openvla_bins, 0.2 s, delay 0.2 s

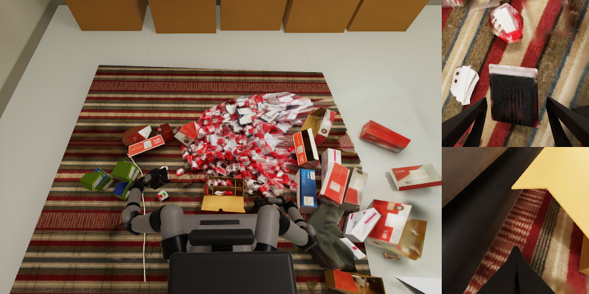R 170 377 1387, -82 52 25, -38 -81 44, 0. L -363 200 1489, 44 14 89, 39 86 -33, 67. Camera 1460, 1 -47 -88

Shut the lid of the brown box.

128 128 128 128 128 128 0 128 127 123 128 128 128 193
